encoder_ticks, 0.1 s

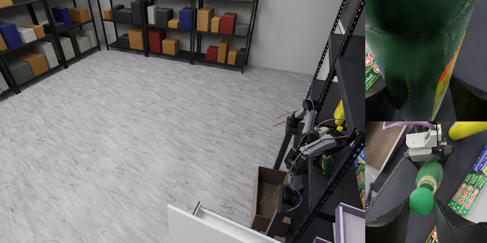R joints 43 69 85 -78 -34 -82, 136 -181 277, -10 68 -72, 74 53 40, 31. L joints -78 123 59 57 -33 25, 212 -97 84, 71 -70 -10, -65 -59 -48, 65. Camera -277 -1420 1267, -31 73 -61, 92 39 0
2539,2827,3013,1164,1656,1119,31,1156,3451,2724,2699,1667,2337,65

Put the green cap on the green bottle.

2497,2844,3039,1141,1596,1048,0,1151,3444,2725,2705,1664,2325,25
